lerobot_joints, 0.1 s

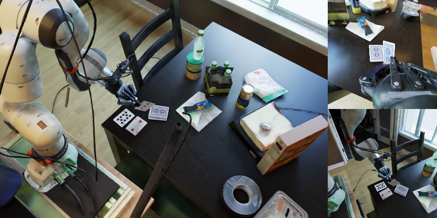R joints -3 15 13 -151 -84 121 -28, 388 -104 93, 16 -81 -57, -94 -31 17, 3. Camera -122 -636 1171, 44 33 -84, 60 -80 0
{"j1.pos": -3.5, "j2.pos": 14.7, "j3.pos": 13.4, "j4.pos": -151.4, "j5.pos": -83.5, "j6.pos": 121.3, "j7.pos": -27.6, "grip.pos": 4}

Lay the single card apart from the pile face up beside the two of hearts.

{"j1.pos": -4.7, "j2.pos": 14.3, "j3.pos": 14.1, "j4.pos": -151.7, "j5.pos": -83.5, "j6.pos": 121.9, "j7.pos": -54.7, "grip.pos": 0}
